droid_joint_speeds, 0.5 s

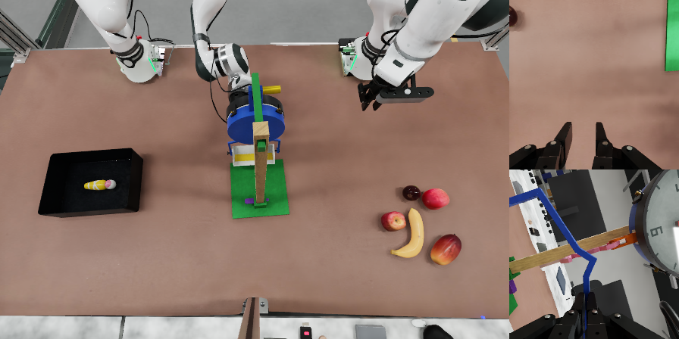R joints -50 -68 113 -121 -78 141 89, 445 -34 210, 99 6 12, -10 -28 96, 6. L joints -22 -23 -2 -137 -1 114 -23, 395 363 316, -1 1 -100, 1 -100 -1, 29. Camera 819 26 939, -33 -2 -94, 0 100 -2

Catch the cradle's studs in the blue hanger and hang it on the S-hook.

[0.00, -0.01, -0.01, 0.00, 0.00, 0.01, 0.00, 1.00, 0.00, 0.00, 0.00, 0.00, 0.00, 0.00, 0.00, 0.68]
